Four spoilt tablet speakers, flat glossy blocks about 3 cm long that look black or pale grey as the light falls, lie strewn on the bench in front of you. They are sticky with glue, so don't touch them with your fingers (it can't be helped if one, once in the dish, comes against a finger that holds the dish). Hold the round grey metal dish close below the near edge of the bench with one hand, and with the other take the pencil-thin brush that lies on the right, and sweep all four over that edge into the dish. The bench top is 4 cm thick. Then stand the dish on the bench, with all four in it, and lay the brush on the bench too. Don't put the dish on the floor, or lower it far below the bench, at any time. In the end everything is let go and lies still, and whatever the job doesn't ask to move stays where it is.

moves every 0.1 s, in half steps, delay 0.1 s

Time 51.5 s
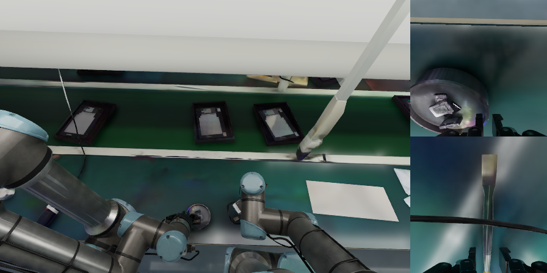C551 R561729340526596514450501586037 L486724328505582556400506501014

R500384503501500501540 L486384500500500500540
R501368501501500501540 L479368498500500500540
R500380500500500500536 L479380498500500500540
R500396500500500500529 L480396500499500499540
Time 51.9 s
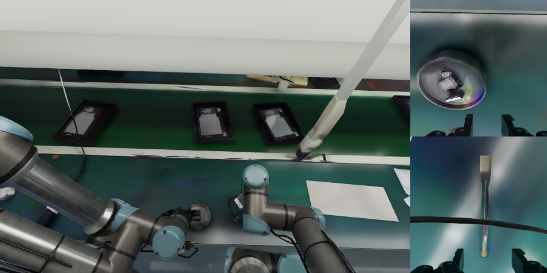C551 R561715340525596515450500586072 L485711328505582557400506501043

R499428499501500499516 L486428500499500499540
R500454500501500499510 L490456498499500499534
R500474500 L496476498499502499530
R500486500 L500486497500502500520
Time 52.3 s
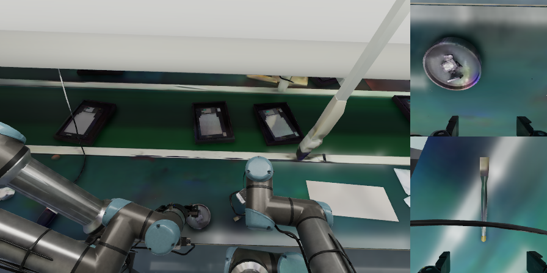C551 R561707340526596515450500587088 L483703328505582556400506501079

R500492500 L500492497500500500509
R501496501 L503496497
R500496503 L501496499
L501498499
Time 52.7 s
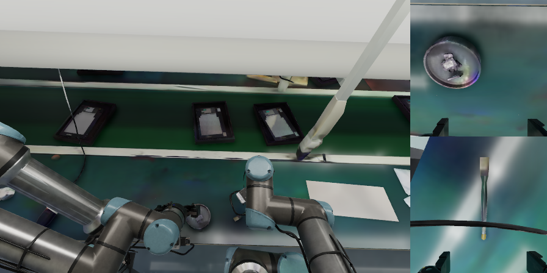C551 R561707340526595515450500587088 L483702328505582556400506501088

hold
hold
hold
hold
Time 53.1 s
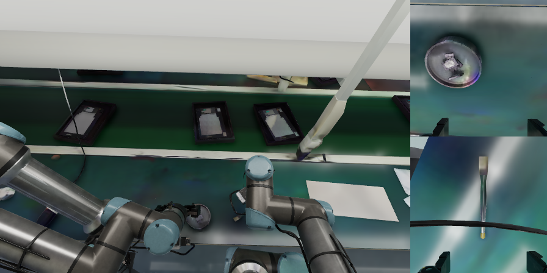C551 R561706340526595515450500586088 L483701328505582556400506501088

hold
hold
hold
hold
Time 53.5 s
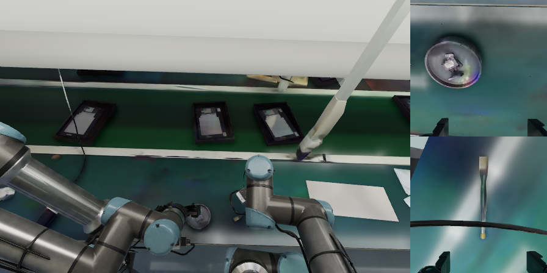C551 R561706340526595515450500586088 L483701328505582556400506501088

hold
hold
hold
hold
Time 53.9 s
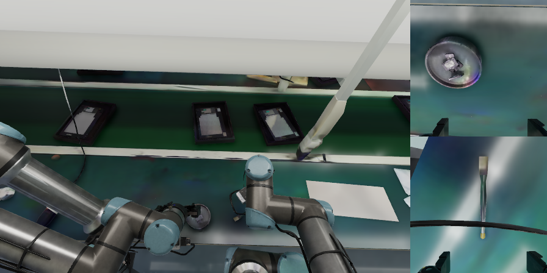C551 R561706340526595515450500586088 L483702328505582556400506501088

hold
hold
hold
hold
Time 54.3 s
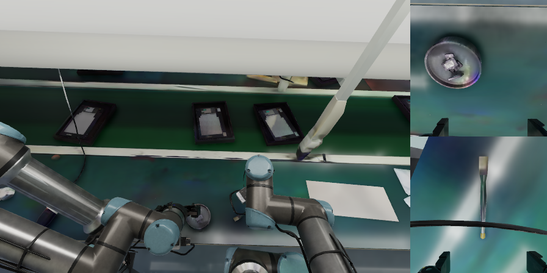C551 R561706340526595515450500586088 L483702328505582556400506501088

done
